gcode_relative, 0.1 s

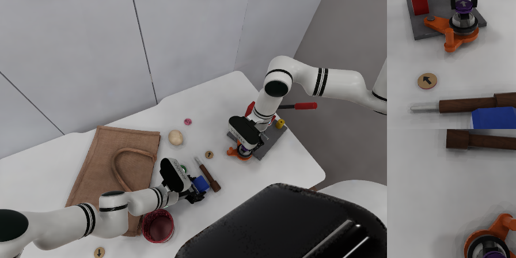R 323 -263 85, 0 0 -100, 99 16 0, 31. L 282 -40 40, 7 -66 -75, -99 -10 0, 51. Camera 103 65 776, 45 -23 -86, -46 -89 0

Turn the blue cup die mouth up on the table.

T1 G91 G1 X0.0 Y0.0 Z0.0 A0.0 B0.0 C0.0 S23.9
T2 G91 G1 X0.0 Y0.0 Z0.0 A0.0 B0.0 C0.0 S40.9
